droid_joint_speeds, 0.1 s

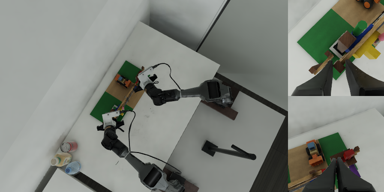R joints 36 114 -97 -47 61 79, 465 -127 182, 64 -33 -70, -45 -89 1, 0. L joints -9 119 -104 -24 58 48, 491 150 136, 33 -36 -87, -75 -67 0, 19. Camera 291 131 1440, 8 -14 -99, -86 -50 0

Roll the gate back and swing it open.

[0.00, 0.00, 0.00, 0.00, 0.00, 0.00, 1.00, -0.06, 0.01, -0.02, 0.02, -0.02, -0.06, 0.80]
